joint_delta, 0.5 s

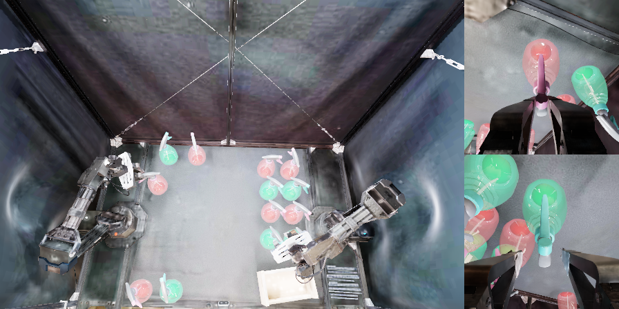R joints 36 -17 28 -23 82 -80, -75 -213 187, 35 18 -92, -49 87 -2, 41. L joints 80 -41 46 -20 74 -117, 174 359 185, 14 -37 -92, 94 34 0, 10. Camera -229 8 1245, 44 -2 -90, 2 -100 3

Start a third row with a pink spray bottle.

R471564320502605394501 L285552408501550453490
